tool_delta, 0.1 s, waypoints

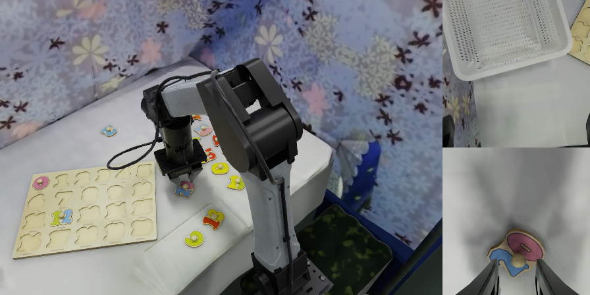R -91 674 515, 0 100 0, 92 0 40, 29. L -455 394 154, -30 88 38, 79 0 61, 98. Camera 707, 0 74 67, 100 0 0

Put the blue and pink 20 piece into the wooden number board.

R494501512500498503499 L500500500500500500500
